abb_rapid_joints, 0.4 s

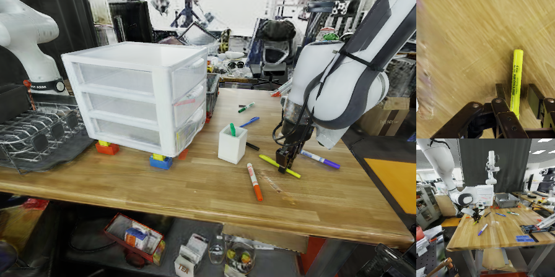R joints 12 29 0 -136 2 167 -8, 486 98 14, 0 0 -100, -28 96 0, 32. Camera 185 532 420, 73 -40 -55, -47 -88 2
MoveAbsJ [12.4,28.9,-0.5,-135.9,2.3,166.8,-8.0], vmax, fine, tool0;
g_MoveTo 31.7;

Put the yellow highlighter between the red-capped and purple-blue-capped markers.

MoveAbsJ [12.5,21.9,-0.8,-138.2,1.9,162.1,-8.4], vmax, fine, tool0;
g_MoveTo 32.2;
